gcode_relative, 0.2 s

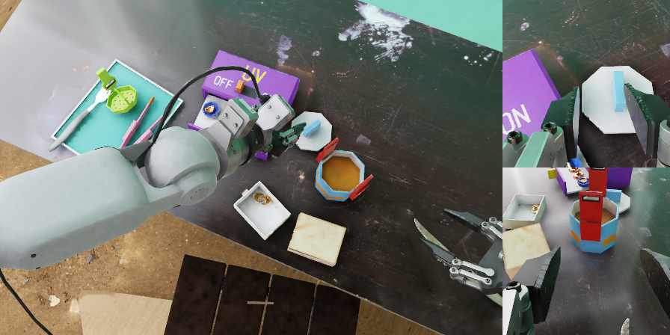R 564 -204 149, 39 79 -47, 89 -45 0, 60. L 706 49 78, 63 -40 -67, -55 -84 0, 32. Camera 368 34 863, 28 8 -96, 28 -96 0

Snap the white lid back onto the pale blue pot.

T1 G91 G1 X0.0 Y0.0 Z0.0 A0.0 B0.0 C0.0 S59.8
T2 G91 G1 X4.0 Y-10.2 Z-7.2 A0.4 B0.9 C-0.8 S31.7
